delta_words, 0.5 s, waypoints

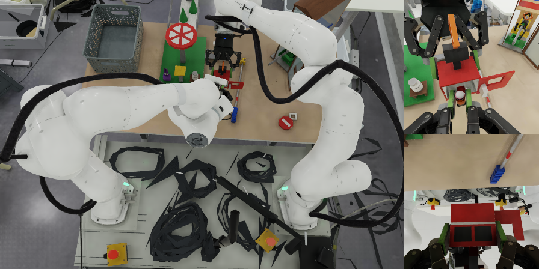R 93 1015 656, -5 67 -74, 100 0 -7, 63. L 83 1019 605, 25 47 85, 96 -1 -28, 15. Camera 1178, 1 93 37, 100 -1 0

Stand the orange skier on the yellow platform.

R right 0 close 40 L left 10 up 1 near 30 tipaway 0 close 14
